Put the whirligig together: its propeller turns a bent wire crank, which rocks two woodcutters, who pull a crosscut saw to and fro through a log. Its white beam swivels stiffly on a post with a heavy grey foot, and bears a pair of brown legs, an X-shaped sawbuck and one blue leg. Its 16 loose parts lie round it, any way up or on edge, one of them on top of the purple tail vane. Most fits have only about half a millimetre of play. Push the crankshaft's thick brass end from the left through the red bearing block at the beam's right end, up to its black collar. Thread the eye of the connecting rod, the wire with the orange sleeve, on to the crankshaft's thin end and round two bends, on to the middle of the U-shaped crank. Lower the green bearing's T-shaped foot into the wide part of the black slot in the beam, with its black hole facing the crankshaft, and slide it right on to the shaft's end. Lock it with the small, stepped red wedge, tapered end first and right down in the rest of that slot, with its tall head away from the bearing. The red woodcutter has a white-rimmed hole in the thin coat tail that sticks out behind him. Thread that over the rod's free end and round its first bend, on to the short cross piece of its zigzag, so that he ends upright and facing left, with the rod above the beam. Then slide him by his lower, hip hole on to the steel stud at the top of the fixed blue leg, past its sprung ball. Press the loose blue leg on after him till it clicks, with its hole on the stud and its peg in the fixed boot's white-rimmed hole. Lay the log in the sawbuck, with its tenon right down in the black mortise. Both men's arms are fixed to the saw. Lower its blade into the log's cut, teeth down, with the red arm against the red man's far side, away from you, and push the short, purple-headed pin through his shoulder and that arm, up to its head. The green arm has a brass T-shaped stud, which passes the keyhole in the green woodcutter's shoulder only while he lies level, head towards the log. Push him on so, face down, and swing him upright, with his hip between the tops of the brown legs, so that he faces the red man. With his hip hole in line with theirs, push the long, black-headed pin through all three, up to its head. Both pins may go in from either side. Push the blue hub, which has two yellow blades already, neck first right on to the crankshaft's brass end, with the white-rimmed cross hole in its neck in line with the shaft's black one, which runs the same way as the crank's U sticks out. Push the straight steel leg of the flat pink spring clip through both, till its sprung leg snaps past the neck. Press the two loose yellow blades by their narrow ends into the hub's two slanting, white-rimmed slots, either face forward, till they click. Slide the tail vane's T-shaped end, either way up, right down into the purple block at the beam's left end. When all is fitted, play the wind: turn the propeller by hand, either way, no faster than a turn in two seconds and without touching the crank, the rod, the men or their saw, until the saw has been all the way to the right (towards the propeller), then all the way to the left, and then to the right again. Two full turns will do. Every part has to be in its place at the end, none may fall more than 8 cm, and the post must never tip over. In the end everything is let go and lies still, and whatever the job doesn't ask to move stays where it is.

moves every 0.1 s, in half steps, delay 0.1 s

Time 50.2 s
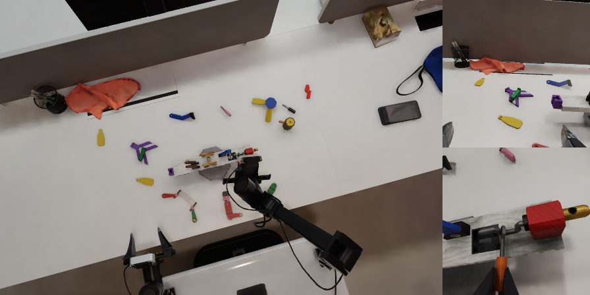C581 R512815286477569568597522510008 L434794229478501598597493522088

R504502499507494475492
R506502500507494475492
R506502500505494474492
R506502500506494473492
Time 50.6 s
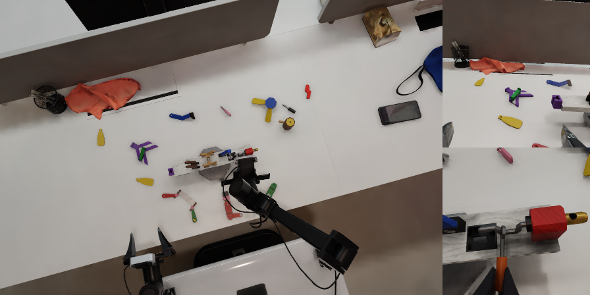C581 R513815286484569570599507515008 L434794229478501598597493522088

R506502500506494473492
R506502500506494471492
R508500500506494471492
R511500499506494471492
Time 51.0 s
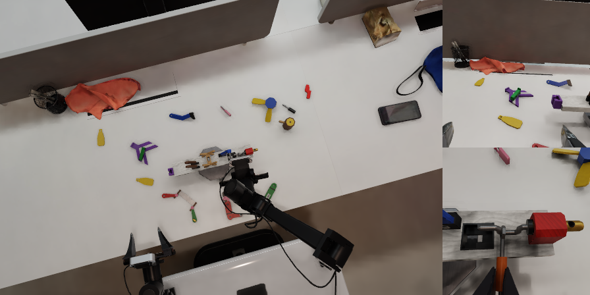C581 R513816286493569572598490519008 L434794229478501598597493522088

R513500499509494469492
R512502501509496477492
R510502501509498484492
R508502502509500492492
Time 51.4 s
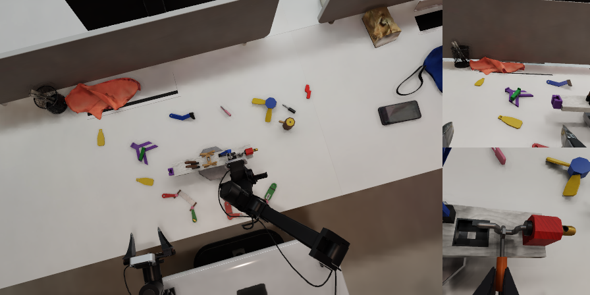C581 R515816286500566575595476521008 L434794229478501598597493522088

R506504500509500496492
R504502501508500500492
R502500501508500500492
R502500499508500502492
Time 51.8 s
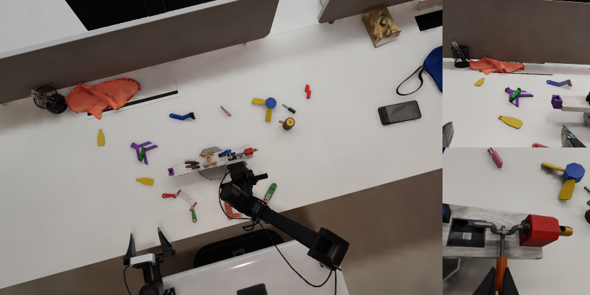C581 R515817287500562579594474520008 L434794229478501598597493522088

R502500499508502502492
R501500498508502502492
R501500498508500500492
R502502501508500500492
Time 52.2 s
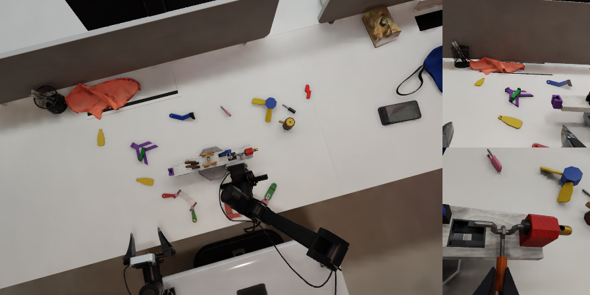C581 R515817286500558581595474519008 L434794229478501598597493522088

R502502501508500500492
R502500501508502502492
R502500499508502502492
R502502501508502500492
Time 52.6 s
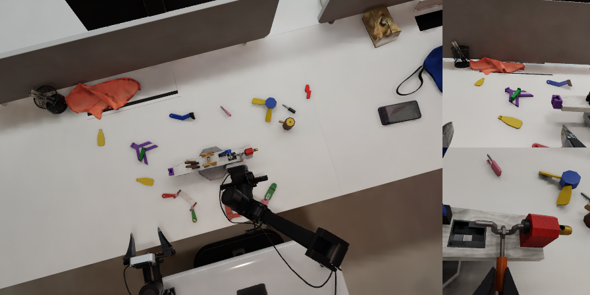C581 R515817287499555584595475518008 L434794229478501598597493522088

R502502501508500500492
R502502501508500500492
R502500501508500500492
R502500501508502500492
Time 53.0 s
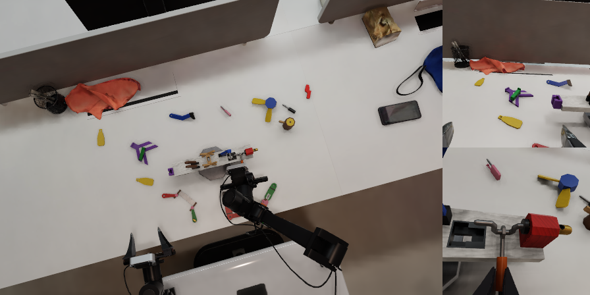C581 R515818287498551586595475517008 L434794229478501598597493522088

R502502501508502500492
hold
hold
hold
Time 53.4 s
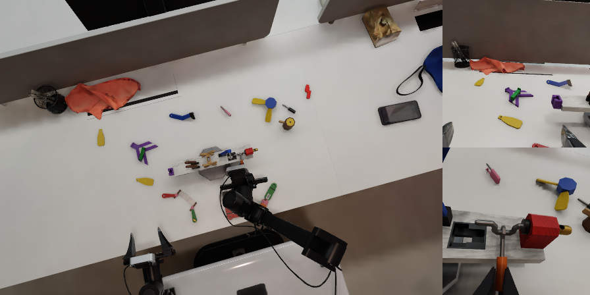C581 R515818287498548588595475516008 L434794229478501598597493522088

R504500499
hold
hold
hold
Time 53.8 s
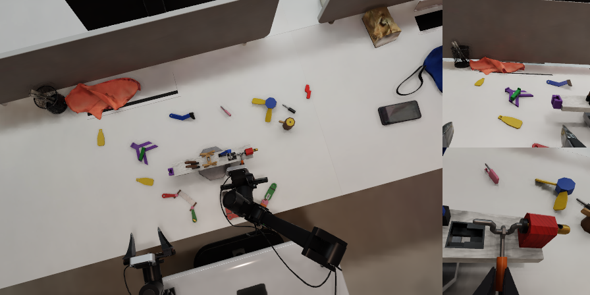C581 R515818287499548588595474515008 L434794229478501598597493522088

hold
R500500500499500502514
R500500500499500502512
R500500500500500500509
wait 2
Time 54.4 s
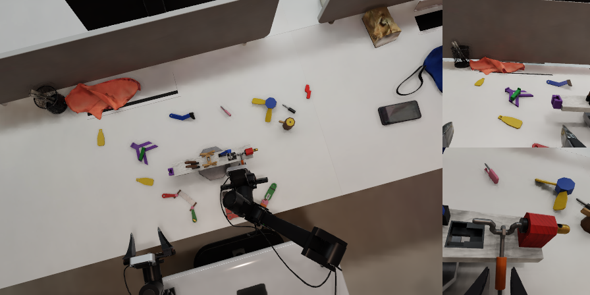C581 R515818287499548588595474515018 L434794229478501598597493522088

hold
R500494492
R501490484
R501486473
R504488472
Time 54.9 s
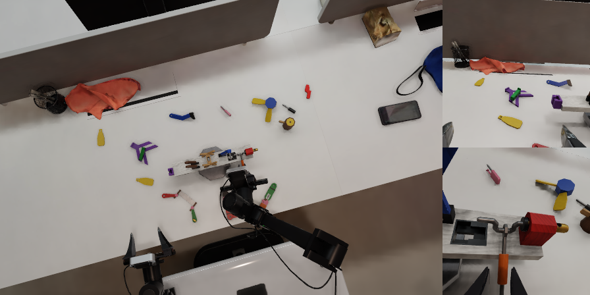C581 R515816284498548588595474516018 L434794229478501598597493522088

R505490474
R505492483
R504494485
R504494487
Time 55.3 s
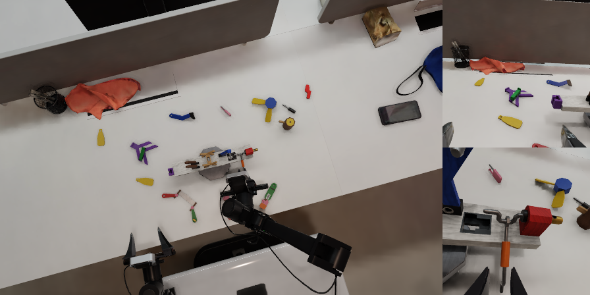C581 R515815280498548588595474516018 L434794229478501598597493522088

R504492485
R504492485
R504494487
R504496493
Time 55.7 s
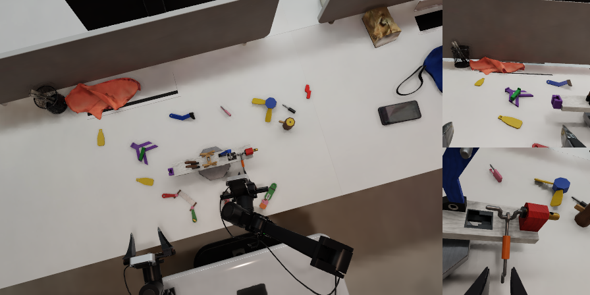C581 R515813278498548588595474516018 L434794229478501598597493522088

R505498497
R504498499
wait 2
R518500509491496510500 L502494509484504506491
R534502520482490520500 L503490520466508511491
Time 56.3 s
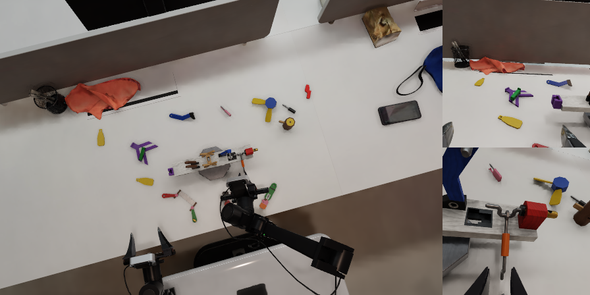C581 R516813277497549587595475517018 L434794229479504598598494521085

R547494526476478535500 L503488534454514514483
R548488520473466542500 L500494544448516516487
R545468504484454549500 L497506555444520513481
R540456493493448552500 L495512561445524511487
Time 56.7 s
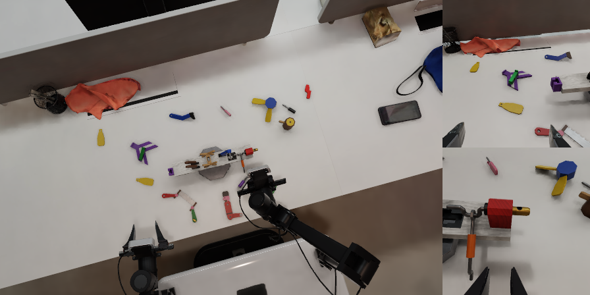C581 R529811282473558577595503531018 L434792237487533593599508512063

R534442485509444548500 L490526570446526507482
R530430482522442546500 L487532573449528504488
R529420471537440538500 L482538586458524502482
R531414463548440530500 L478538598465522500487
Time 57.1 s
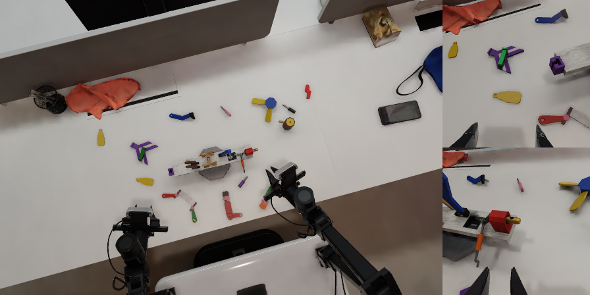C581 R540800279437538568577524559018 L431797252499562578599511493041

R531420449552444521500 L474542611473518499487
R533430437554448513500 L470546620480516498493
R523452442546458507500 L473562617482514497500
R514468452535468502500 L474574611484512498500
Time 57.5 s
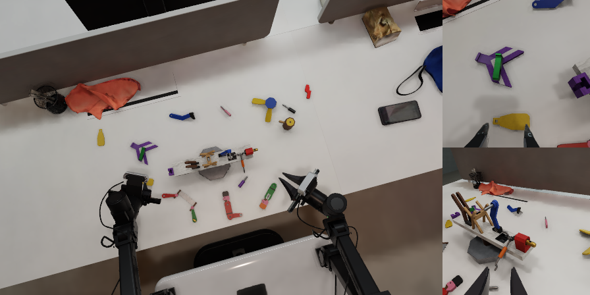C581 R547788271417511555556510583018 L425807276506574567598508482028

R504484470521482500500 L479582594485512496500
R499492483511490499500 L483582580487510496500
R496498493504494499500 L491562554490508497500
R495500495 L494544534494506498500
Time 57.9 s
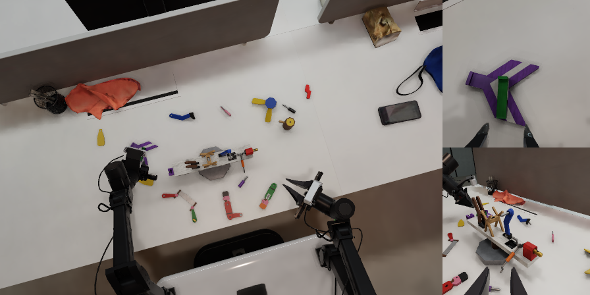C581 R548786268414507551551502586018 L421823292511579560597504477028

R497500495 L499516516
R497500495 L503504505
R497498497 L504496501
L502494501
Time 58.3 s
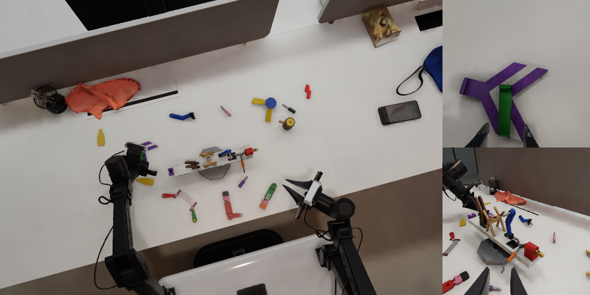C581 R548786268413507549549502587018 L421826294512580559597504476028

L502496499
L504496499
L502498499
hold
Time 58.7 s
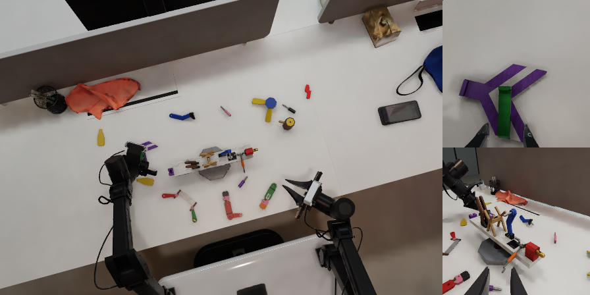C581 R548786267413507549549502587018 L421826294512580559597504475028

hold
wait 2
L501506511
L501514519498500499500
L500522521
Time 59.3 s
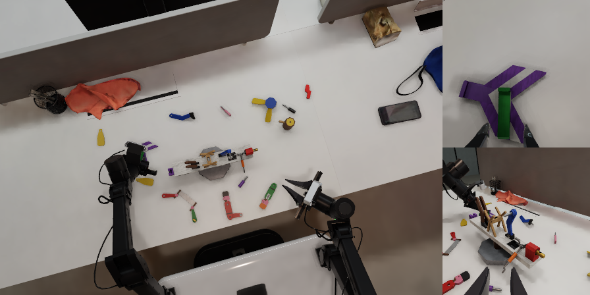C581 R548786267413507549549502587018 L420826295513579559597504475028

L501524517494498498500
L500520515
L500518515
L498514508
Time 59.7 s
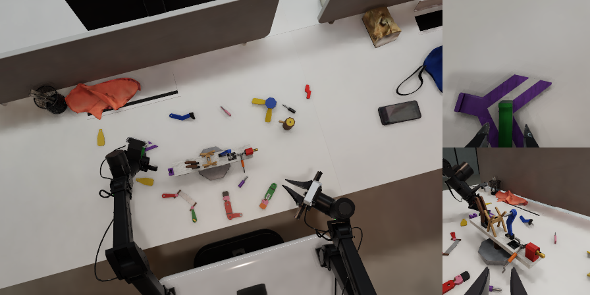C581 R548786267413507549549502587018 L421829299514580558597503474028

L498516506
L498516508
L498516508
L499514510
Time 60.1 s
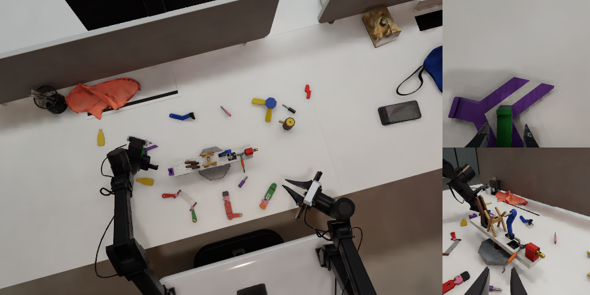C581 R548786267413507549549502587018 L421832299514581557597502474028

L499512512
L498512508
L496508505
L495504503
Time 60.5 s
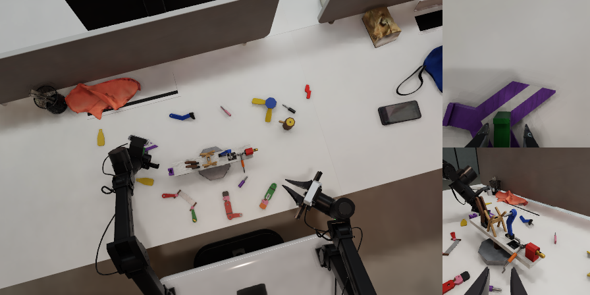C581 R548786267413507549549502587018 L422833301514581557596502474028

L496504501
L496504501
L496504501
L498504501
L500504500
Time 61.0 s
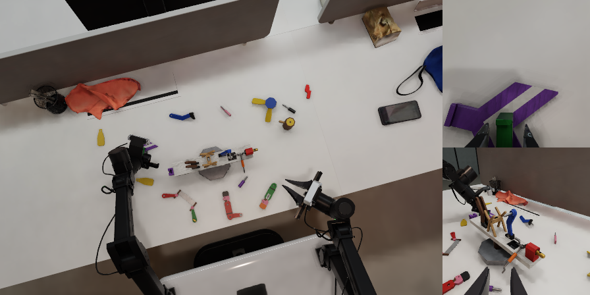C581 R548786267413507549549502587018 L421833301513581558597503475028

hold
hold
hold
L500502500500500500472
L500502500500500500472
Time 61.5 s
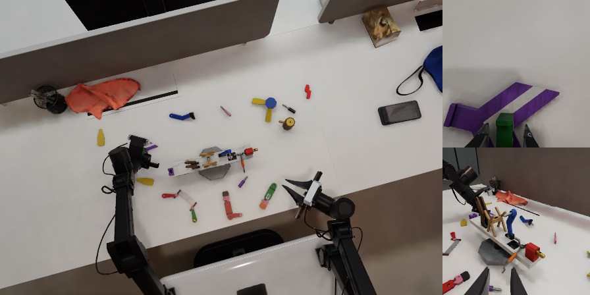C581 R548786267413507549549502587018 L421833301513581557597503475015

L500500500500500500484
L500500500500500500488
L500500500500500500488
L500500500500500500488
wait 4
L500482500
L500464500
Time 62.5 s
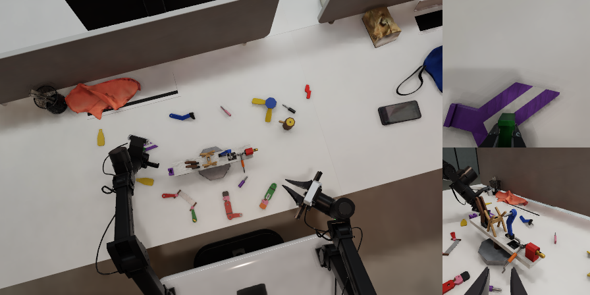C581 R548786267413507549549502587018 L421833301513581557597503475012

L500454500
L500448500
L500462500
L501478498
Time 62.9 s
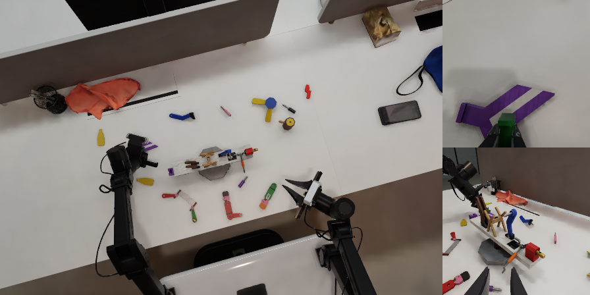C581 R548786267413507549549502587018 L421827301513581557597502475012

L501488498
L500488500
L500486500
L500488500
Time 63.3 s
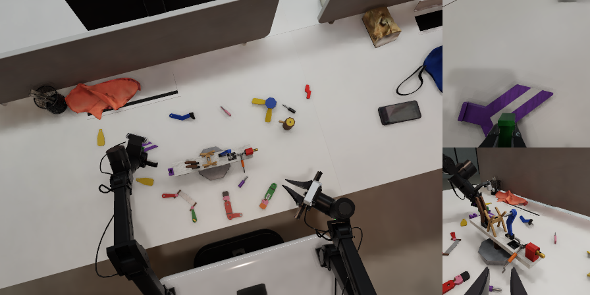C581 R548786267413507549549502587018 L421827301513581557597502475012

L499490502
L499494502
L499496502
hold
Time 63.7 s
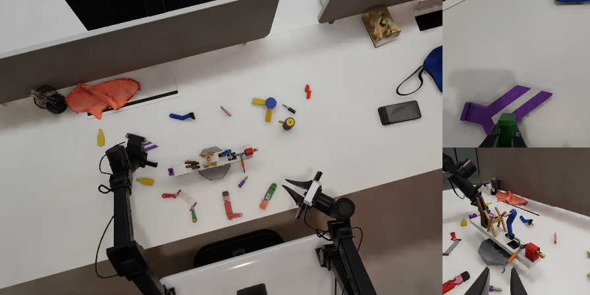C581 R548786267413507549549502587018 L421826301513581557597503475012

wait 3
R474504503501500496500 L511486482496498493490
R448506506502500492500 L523474465494496486490
R420510504506504485500 L544458434487494473490
R404516500510506480500 L558452413483492466490
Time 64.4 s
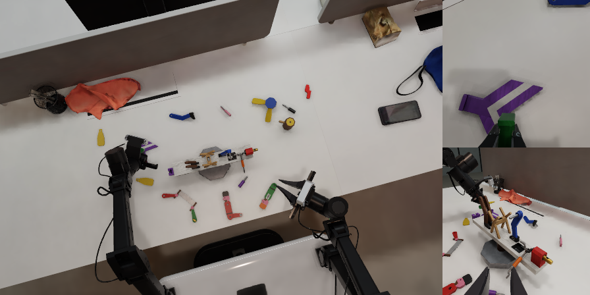C581 R538786267412510547547498588018 L424820295517582555597495478012

R398520485513506477500 L568446393476488460490
R396522477515506475500 L573446384475486457490
R389522466520506473506 L589468392465480446490
R382522462523504469506 L602490406457476440490
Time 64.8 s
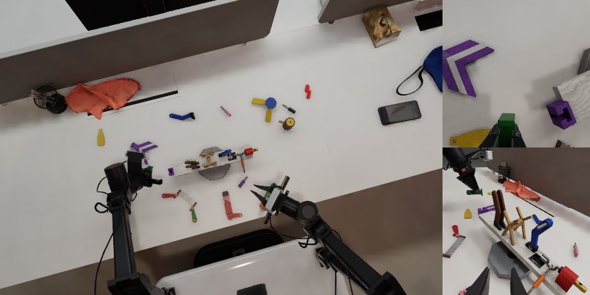C581 R516791261414520547544483588021 L437808276533582546594469489012

R380520453527504470500 L609512425448474435490
R381524445529504471500 L607518437443472436490
R398526435530502475500 L601516444440470439490
R413520432529502479500 L598514443435470442490
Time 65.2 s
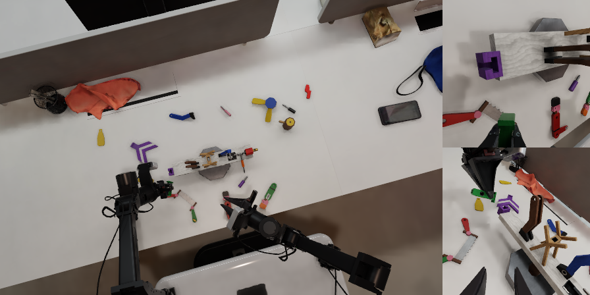C581 R492797249418528549536460584024 L456808264557577528576438519012

R442512448523502486500 L589508442431470445490
R463508462517504490500 L587502442427470448490
R485502487509504496500 L578496445426472454490
R495496496 L571492448427474458490
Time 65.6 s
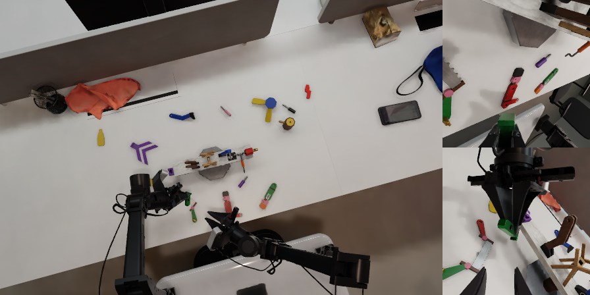C581 R483800240419529551532448579024 L471808255575566511549435557012

R503494505 L553494459440480468490
R503494505 L540496468453486476490
R501496504 L522498481473492486490
R501496504 L512502489484496491490
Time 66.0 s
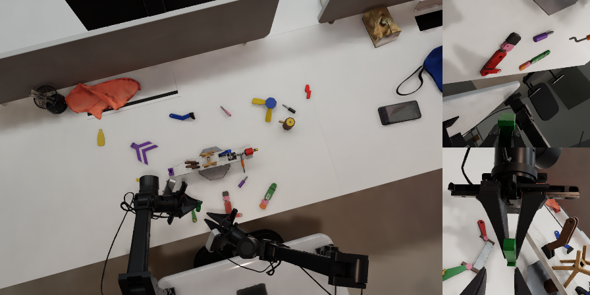C581 R483799240420529552532448579024 L478806250582557502535447577012

R501496502 L504504493491498493490
L504502493493498494490
L506504493493500494490
L505502495495500496490
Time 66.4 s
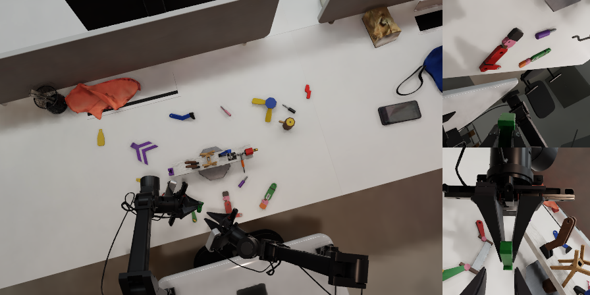C581 R484799240420528553533448579024 L479806250583556501534448578012

L503502497
hold
hold
R490500507499502502500
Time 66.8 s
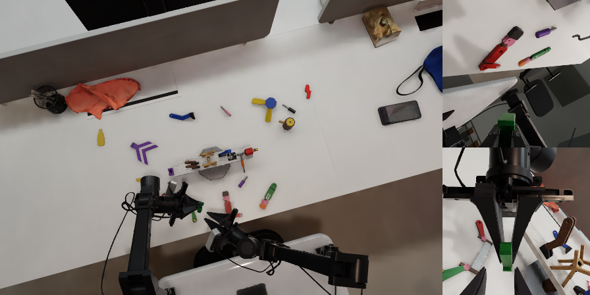C581 R484799241420528553533448578024 L479806250583555501533448579012

R482502513
R484504512
R485506508502500501500
R483506508
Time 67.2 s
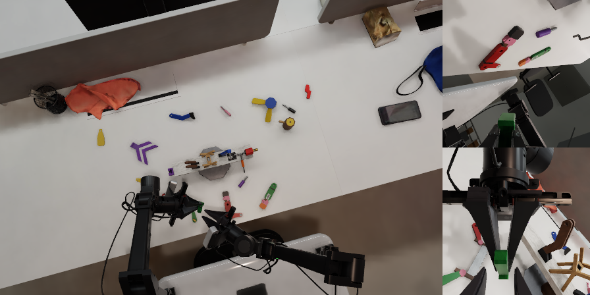C581 R481799243420527554535448578024 L479806250583555501533448579012

R485506510
R490504507499500502500
R488504505
R486506504
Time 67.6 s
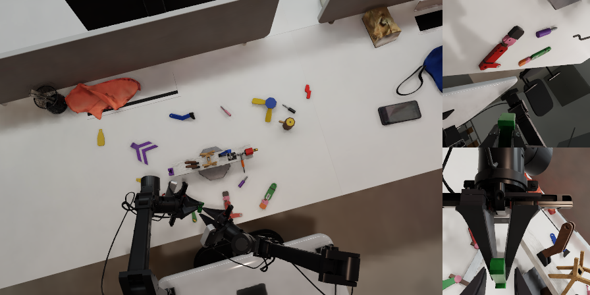C581 R479799244421526555536447577024 L479806250583555501533449579012

R484506506
R488506505
R494506500
R496504499
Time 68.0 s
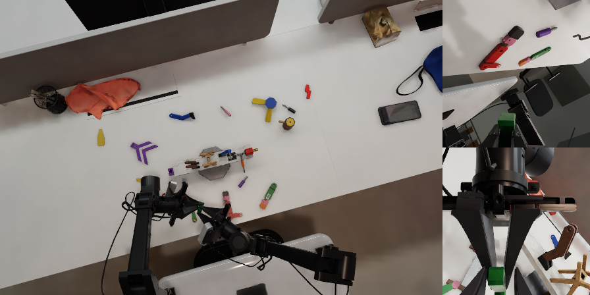C581 R477800246421526555536447577024 L479806250583555501533449579012

R497504497
R497504497
R497504497
R496502499
hold
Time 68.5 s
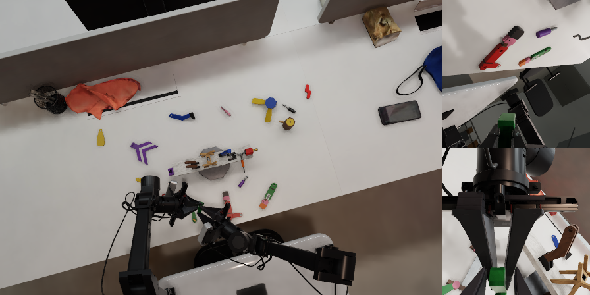C581 R477800245420526554536447577024 L479806250583555501533449579012

hold
hold
hold
R500502500501500498476
R500502500501500498476
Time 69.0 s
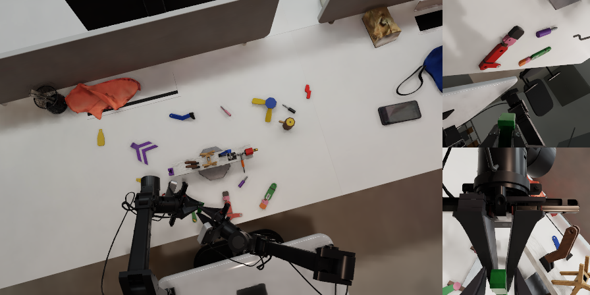C581 R477800245420526554535448578012 L479806250584555501533449579012

R502502501500502500488
R502500501500502500489
R502500501500502500489
R502500501500502500489
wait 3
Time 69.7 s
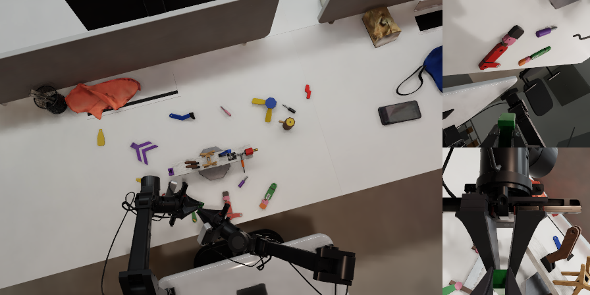C581 R477800245420526554535448578012 L479806250584555501533449579012

hold
L500500500500500500514
L500500500500500500511
L498500499500500500509
hold
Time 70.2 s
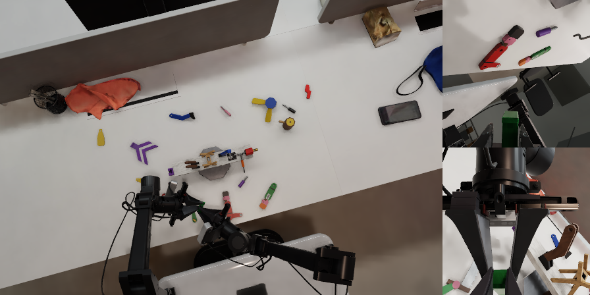C581 R477800246421526555536447577012 L479806249584555500533449579022

R497500497
hold
L483490501
L466480501
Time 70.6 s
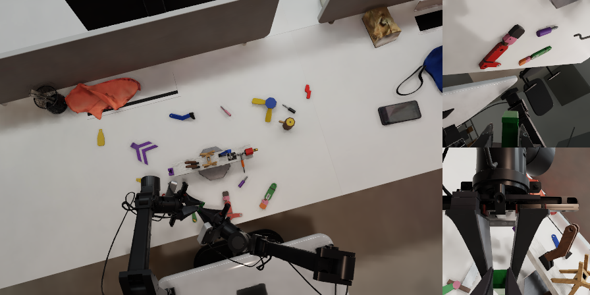C581 R477800245421526555536448577012 L479806249584555500533449579022

L456474500
L457474496
L474486495
L490494497
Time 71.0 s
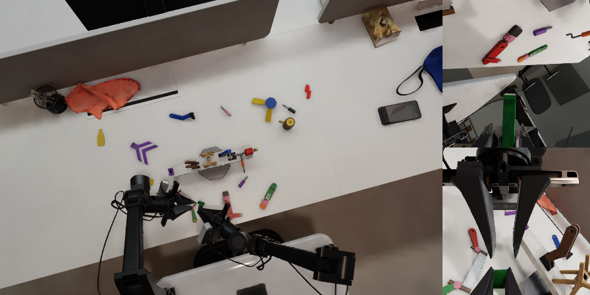C581 R477800245420526555536448577012 L471801250584554501532449580022

L498500499
hold
hold
hold
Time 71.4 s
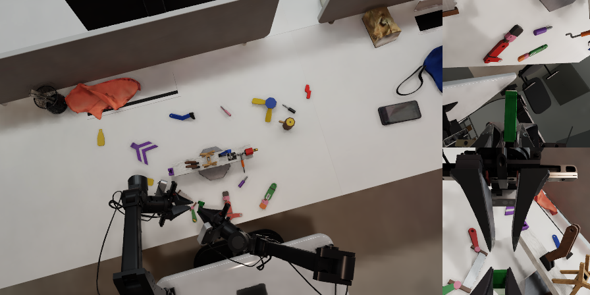C581 R477800245420527555536448577012 L471801250584554501532449580022

R508500517492508500490 L497496510517504499500
R515500535483518501490 L496492522534508497500
R534500562470534504490 L493484538557514496500
R550498579461548505490 L491476547572518496500
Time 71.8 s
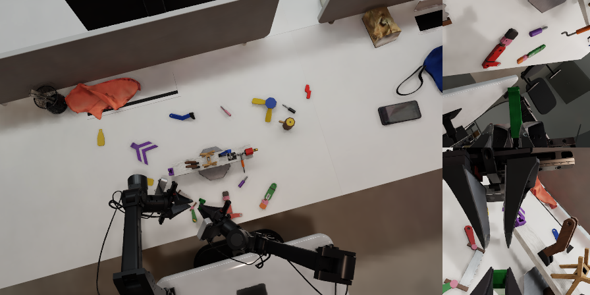C581 R479801251425531559543455578012 L471801252584554505536437569022

R568496590454558508490 L488476551582520496500
R577500593451564511490 L486478550586520498500
R579510595456568515490 L486490548587520500500
R572522596460570516490 L487498546587520502500
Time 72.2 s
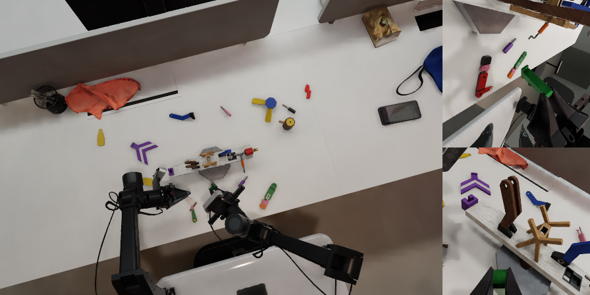C581 R491799269448545573573480565012 L468800260586547519542413527022

R563526585467564513490 L485502544588520504500
R557526570474556511490 L484500543588520504500
R546518549483542508490 L483502539589520509500
R539514538488534507490 L484500535588520511500
